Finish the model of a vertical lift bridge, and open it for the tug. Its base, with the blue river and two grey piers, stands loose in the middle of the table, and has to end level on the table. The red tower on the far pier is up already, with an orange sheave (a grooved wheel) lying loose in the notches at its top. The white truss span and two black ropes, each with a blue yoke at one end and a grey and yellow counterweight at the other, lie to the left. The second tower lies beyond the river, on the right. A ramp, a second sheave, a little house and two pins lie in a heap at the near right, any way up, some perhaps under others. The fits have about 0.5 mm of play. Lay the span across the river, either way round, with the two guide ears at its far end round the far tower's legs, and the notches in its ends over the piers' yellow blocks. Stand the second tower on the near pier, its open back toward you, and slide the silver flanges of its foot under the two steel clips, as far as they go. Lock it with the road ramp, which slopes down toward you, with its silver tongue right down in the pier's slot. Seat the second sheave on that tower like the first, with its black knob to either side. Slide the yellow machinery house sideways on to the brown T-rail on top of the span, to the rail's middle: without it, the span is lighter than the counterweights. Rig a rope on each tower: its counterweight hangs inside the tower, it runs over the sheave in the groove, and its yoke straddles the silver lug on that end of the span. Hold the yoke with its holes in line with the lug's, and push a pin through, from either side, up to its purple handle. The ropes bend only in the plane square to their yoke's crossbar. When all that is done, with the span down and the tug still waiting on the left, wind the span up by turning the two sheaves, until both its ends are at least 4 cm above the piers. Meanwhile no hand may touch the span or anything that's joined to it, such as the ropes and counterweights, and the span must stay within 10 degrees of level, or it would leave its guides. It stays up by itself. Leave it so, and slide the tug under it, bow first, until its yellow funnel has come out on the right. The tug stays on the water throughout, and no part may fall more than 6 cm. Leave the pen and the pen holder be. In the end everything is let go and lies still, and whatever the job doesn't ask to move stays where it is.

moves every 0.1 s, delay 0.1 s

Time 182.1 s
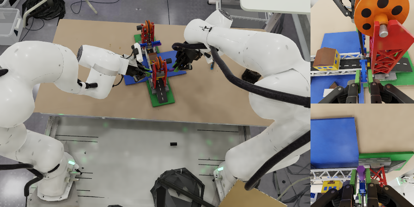C564 R529744418452587488524500403015e590630326 L499741411575564519524500403012e406628324

R493499499
R493500499
R494500499
R493500498
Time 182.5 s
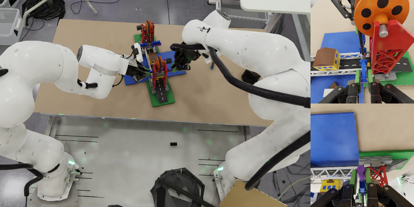C564 R527744418452587488524500403015e590630325 L499741411575564519524500403012e406628324

R493499498
R493500498
R494500498
R497500499
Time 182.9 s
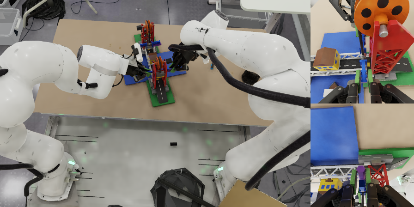C564 R525744417452587488524500403015e590630326 L499741411575564519524500403012e406628324

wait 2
R497500499
R494499498
R491499498
R490500497
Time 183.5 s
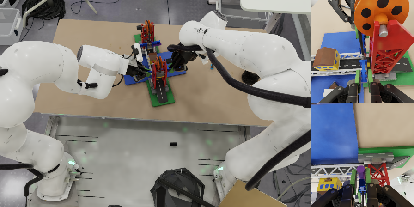C564 R523744417452587488524500403015e589630326 L499741411575564519524500403012e406628324

R490500497
R491500498
R495500499
R495500499
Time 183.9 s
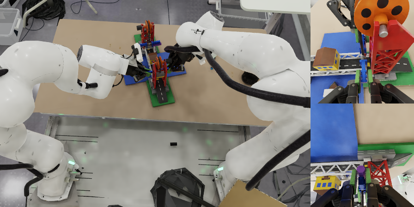C564 R520744416452587488524500403015e589630326 L499741411575564519524500403012e406628324

R493499498
R493499498
R496500499 L500499500500500499514
R497500499 L501499500500500499511
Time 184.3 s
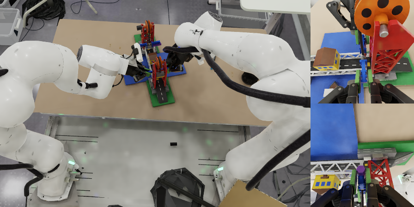C564 R519744416452587488524500403014e588630326 L498741411575564519524500403012e406628324

R497500499 L501499500500500499511
R497500499
R497500499
R498500499
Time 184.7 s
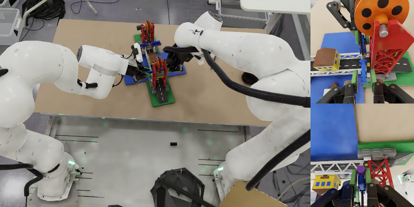C564 R519744416452587488524500403014e588630326 L499741411575563519524500403023e406628323

R498500499
R498500499
R498500499
R498500499
R498500499
R498501499
R498502499
R498502499
R498502499
R498502499
R498501499
R498501499
R498501499
R499501499
R499501499
R499501499
R499501499
R499501499
R499501499
R499501499
R499501499500500500514 L490493498
R499501499500500500512 L481485495
R505490501500500500512 L473477499498500497515
R515479505 L472475505496499494516
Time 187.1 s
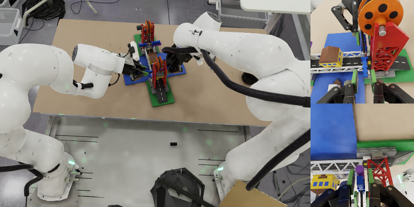C564 R518744415452587488524500403025e588630325 L494737411576562520525500403024e404628319

R525469504499500503511 L479482520494498490513
R527470500498499507511 L488489527493497488500
R521481500499499507509 L497495522495498490500
R521488498498500510500 L497494525495498489500
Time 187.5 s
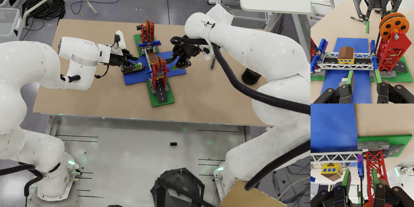C564 R526733417447583487524500403038e592628321 L487729418583552518528489405038e400627318

R522491495496500514500 L495490527494497487500
R521493497497500512500 L494493523496498490500
R520492498498499512500 L494495523495498491500
R512491496497499513500 L496490524494497488500
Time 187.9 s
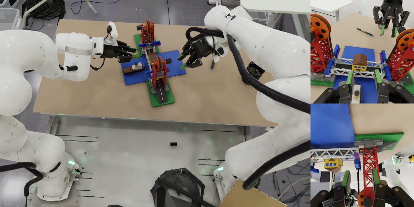C564 R533730416434573483524500403038e595628321 L485726428590540518528478407038e400628327

R515493497497500512500 L494490525495498490500
R515493499498500512500 L493495525495498490500
R503491497497500514500 L496491526494498489500
R504492498497500512500 L495491524495498490500
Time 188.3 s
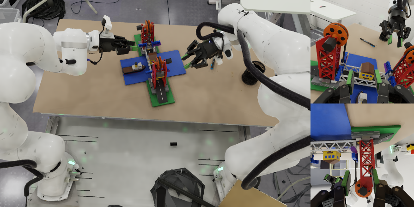C564 R536726414422559480524500403038e596628323 L483722438594527519528466410038e399630335

R508494499497500512500 L493495525495498490500
R502490498497500514500 L495491527494497488500
R503492498498500512500 L495491525495498490500
R502494499498500512500 L494495522494498489500
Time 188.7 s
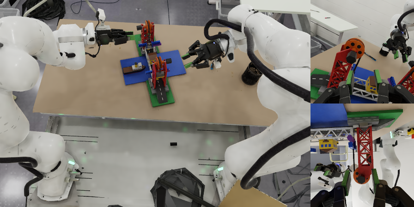C564 R537723413412543478524500403038e597630327 L480718449597512522525455414038e398634344

R494489498497500514500 L497493519493497487500
R495491499497500512500 L497495515496498490500
R495495500498500511500 L498501506498500497500
R490491499498500511500
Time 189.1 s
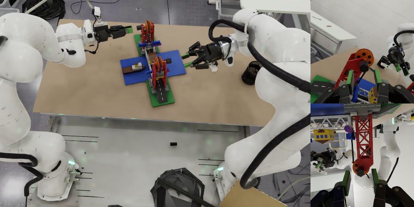C564 R535721413406526477524500403038e598631332 L478716456597500524521447418038e397637351

R488492499497500511500
R495498500499500506500 L501502498
R497496500500500506500 L501503499
R496494500499500506500
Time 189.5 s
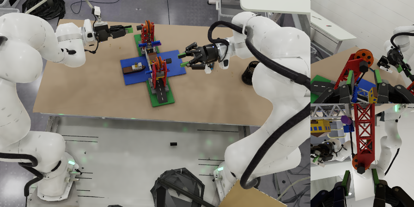C564 R531718412404513476524500403038e597633337 L478715456597501524521446418038e397637351

R495495499498500507500
R496498499499500506500
R496495500499500506500
R496494500499500506500
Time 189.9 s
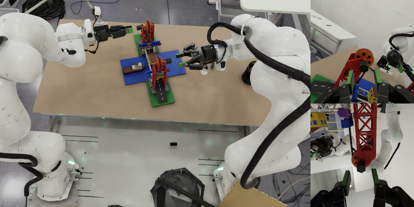C564 R528717412403504476524500403038e597634339 L478716456597501524521446418038e397637351

R498497500500500504500
hold
R503498501
R502498500
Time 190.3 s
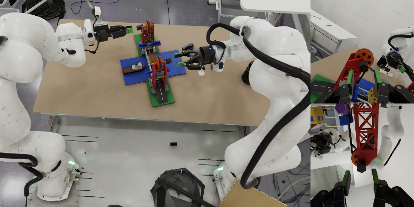C564 R527716412403500476524500403038e597635341 L478716456597501524521446418038e397637351

R502498500
R502499499
hold
hold
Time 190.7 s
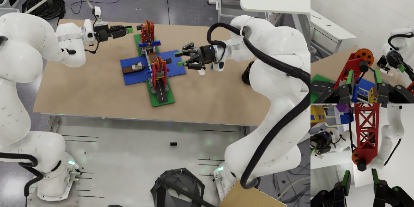C564 R527716412403500476524501403038e597635340 L478716456597501524521446418038e397637351

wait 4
R493500498501500500500 L506500502503500500500
R487500497502500500500 L512500503505500501500
R486500498 L512501503505500501500
R489500499 L510500503
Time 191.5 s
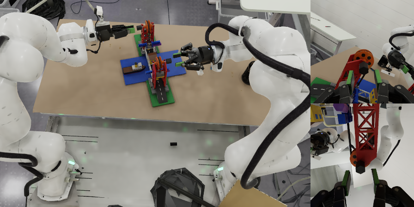C564 R524716411403500475525502403038e596635340 L481716457597501523521450416038e398638352

R493500499 L507499503
R492500499501501501500 L508500503
R494500500 L505500502
R495500500 L504500501
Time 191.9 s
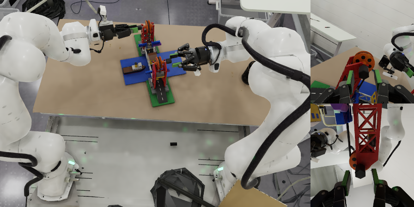C564 R521716410403500476524503403038e595635339 L484716457597501523521451415038e399638353

R494500500 L505499502
R492500499 L508500502
R493500500 L506500502
R497500501500501500462 L502500501500499500462
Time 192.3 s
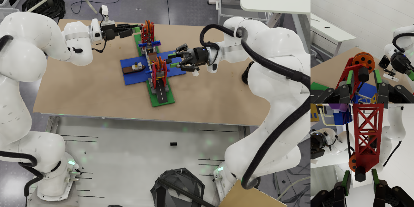C564 R519716409403500476524503403038e595634339 L486716458597501523521451415038e399639353

R499499501500501500462 L500500501500499500462
R499500501500500500466 L500499500501499500465
R499500501500500500475 L500499500501500500474
R499500501500500500480 L500499500500500500480
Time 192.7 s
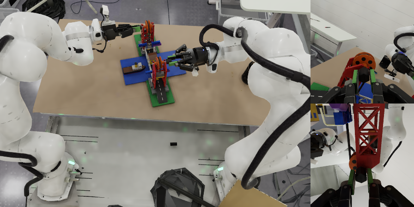C564 R519716409403500476524503403021e595634339 L487716458597501524521451415021e399639353

R499500501500500500480 L500499500500500500480
R499500501500500500480 L500499500500500500480
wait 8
R500500500507500502490 L500499500492500497490
R500500500515500504490 L500499500484500495490
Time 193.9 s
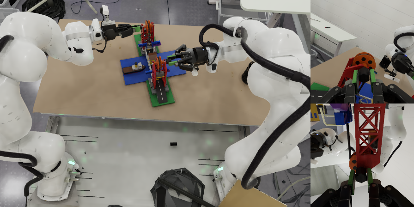C564 R519715410403500476524506403020e595634339 L487716458597501524521449417021e399639353

R500500500519500505490 L500500500482500495490
R500500500519500505490 L500500500482500495490
R500500500518500505490 L500500500482500495490
R500500500518500504490 L500500500482500495490
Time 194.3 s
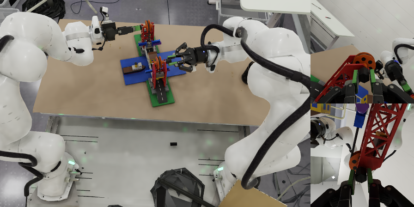C564 R519716410403500476523532408021e595634339 L487716458597500524517428433021e399639353

R500500500519500504490 L500500500482500496490
R500500500519500504490 L500500500482500496490
R500500499518500505490 L500500500481500496490
R500500499518500505490 L500500500481500495490
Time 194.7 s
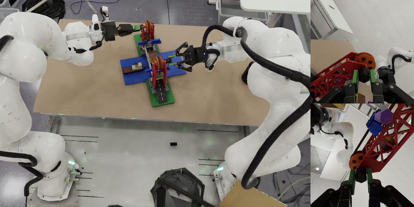C564 R519716410403500476520557420021e594634339 L487716458597501524512411455021e399639353

R500500499519500505490 L500500500482500495490
R500500500519500505490 L500500500482500495490
R500500500518500504490 L500500501482500495490
R500500500518500504490 L500500501482500496490
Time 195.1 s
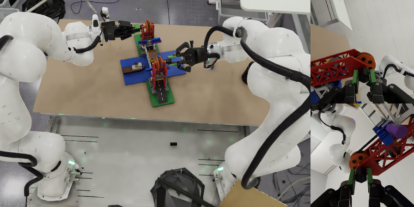C564 R519716410403500476515578439021e594634339 L487716458597500524505402481021e399639353

R500500500519501505490 L500501501482500496490
R500500499519500505490 L500500501482500496490
R500500499518500504490 L500500501482500495490
R500500499518500504490 L500500501481500495490
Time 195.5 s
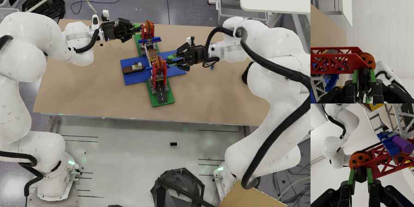C564 R519716410403500476509593463021e594634339 L487716458597500524498400509021e399639353

R500500499519500504490 L500501501481500495490
R500500499519500504490 L500501501482500496490
R500500499518500504490 L500501501482500496490
R500500499518500505490 L500501501482500496490
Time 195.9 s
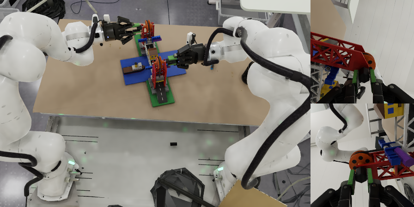C564 R519715410403500476503599490021e594634339 L487716458597500524491407536021e399639353

R500500499519500505490 L500500501482500495490
R500500499518500505490 L500500501482500495490
R500500500518500504490 L500500501481500495490
R500500500519500504490 L500501501481501496490
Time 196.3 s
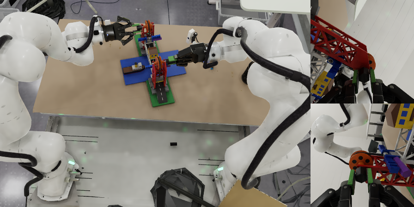C564 R518715410403500476496598517021e594634339 L487716458597500524485421559021e398639353

R501500500519500505490 L500501501482501496490
R500500499518500505490 L500500501482500495490
R500500499510500503490 L500501500490500497490
hold
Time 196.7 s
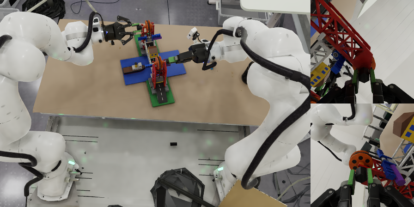C564 R518715410403500476490591541021e594634339 L487716458597500524481439577021e398639353

hold
hold
hold
hold
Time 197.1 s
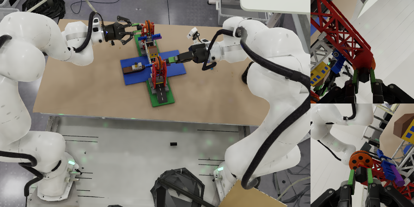C564 R518715410403500476489590542021e594635339 L487716458597500524481440578021e398639353

hold
hold
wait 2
R501500500500500500514 L500501500500500500514
R501500500500500500512 L500501500500500500512
